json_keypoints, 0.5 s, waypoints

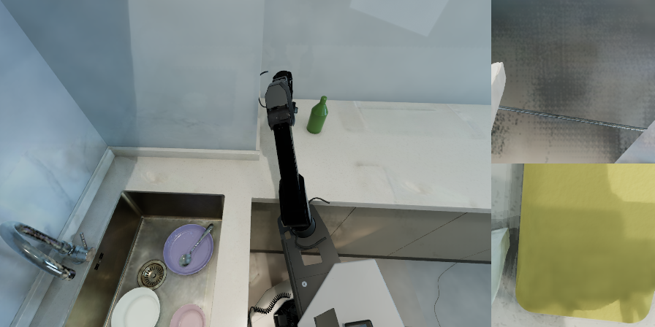R -93 -866 224, -12 -38 -92, -95 31 0, 100. L 145 330 346, 94 0 -35, -1 -100 -3, 101. Camera 192 -59 964, -8 -59 -80, -99 13 0
{"right": {"points": [-77.7, -820.5, 333.4, -35.7, -885.1, 223.6, -149.7, -847.8, 223.5]}, "left": {"points": [32.5, 330.0, 388.2, 144.2, 269.6, 344.1, 145.4, 390.5, 347.4]}}

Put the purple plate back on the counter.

{"right": {"points": [-76.3, -820.8, 335.5, -33.3, -885.4, 225.8, -148.0, -848.0, 225.3]}}
